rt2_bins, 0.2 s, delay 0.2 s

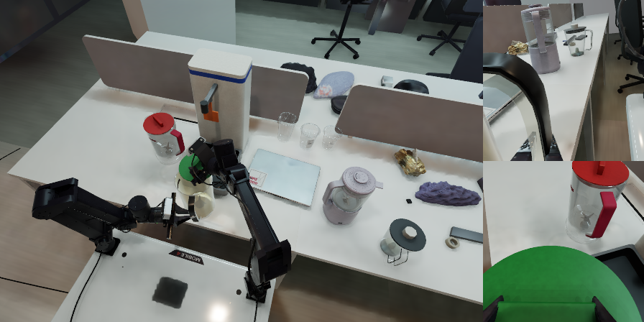R 288 4 303, 32 80 -51, 94 -34 5, 64. L 152 -13 164, 29 -96 -1, -95 -28 -14, 11. Camera -210 -290 1056, 58 15 -80, 27 -96 1

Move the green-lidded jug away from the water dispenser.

0 124 127 127 126 129 136 188 128 128 128 128 128 128 255
